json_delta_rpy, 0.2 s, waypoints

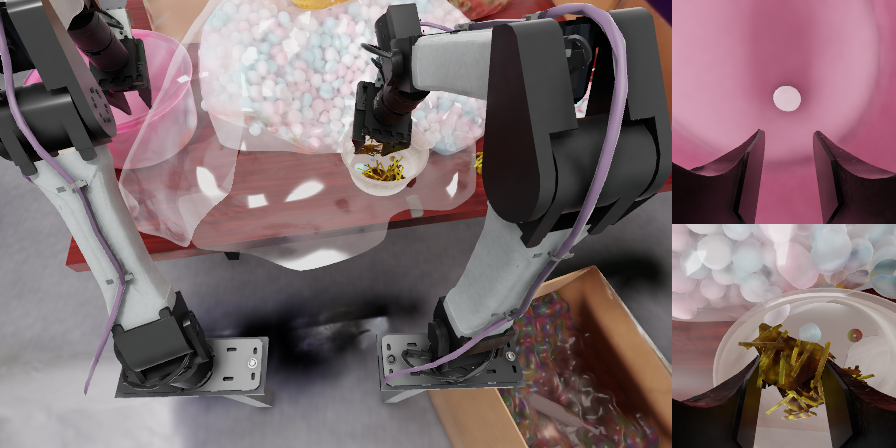R 372 -95 55, 43 16 -89, -4 -98 -20, 47. L 467 350 76, 34 7 -94, 19 -98 0, 40. Camera -86 -12 564, 50 -2 -87, -3 -100 1

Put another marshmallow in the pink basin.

{"right": {"position": {"x": -4.7, "y": -12.1, "z": 69.3}, "rotation": {"roll": 1.4, "pitch": -10.0, "yaw": -1.0}, "grip": 0.50}, "left": {"position": {"x": -10.5, "y": -22.2, "z": 100.3}, "rotation": {"roll": 2.0, "pitch": -7.0, "yaw": -0.6}, "grip": 0.47}}
